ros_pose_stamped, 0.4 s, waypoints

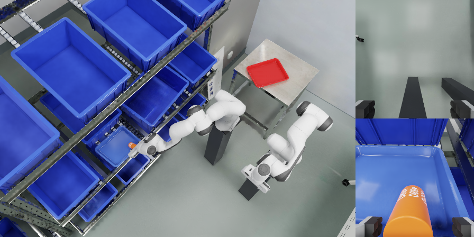R 691 -563 48, 11 -67 -74, -99 -16 0, 77. L 320 258 297, -4 -2 -100, 3 -100 2, 78. Camera 1054 320 2104, -33 -36 -87, -74 67 1
right_pose: {position: {x: 0.6908, y: -0.5632, z: 0.0479}, orientation: {x: 0.710, y: -0.604, z: 0.275, w: 0.236}}
right_gripper: {position: 0.0773}
left_pose: {position: {x: 0.3199, y: 0.2580, z: 0.2971}, orientation: {x: 1.000, y: 0.016, z: -0.018, w: 0.010}}
left_gripper: {position: 0.0780}

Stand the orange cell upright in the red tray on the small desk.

right_pose: {position: {x: 0.6976, y: -0.5763, z: 0.0352}, orientation: {x: 0.706, y: -0.609, z: 0.275, w: 0.235}}
right_gripper: {position: 0.0777}
